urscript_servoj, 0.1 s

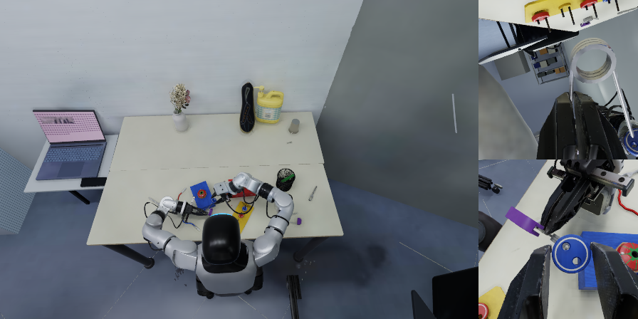R joints -87 -45 74 7 54 11 59, 262 51 169, -25 76 -60, 92 39 11, 25. L joints -62 63 -99 33 105 64 78, 226 102 99, -21 -93 -30, 90 -30 30, 2. Camera -195 -49 1213, 54 -1 -84, -5 -100 -1
servoj([-1.5227, -0.7940, 1.2838, 0.1250, 0.9449, 0.1848, 1.0221]) # right
rq_move(179) # right
servoj([-1.0799, 1.0966, -1.7219, 0.5689, 1.8346, 1.1240, 1.3626]) # left
rq_move(248) # left

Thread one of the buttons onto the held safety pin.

servoj([-1.5166, -0.7959, 1.2865, 0.1229, 0.9418, 0.1808, 1.0169]) # right
rq_move(255) # right
rq_move(255) # left
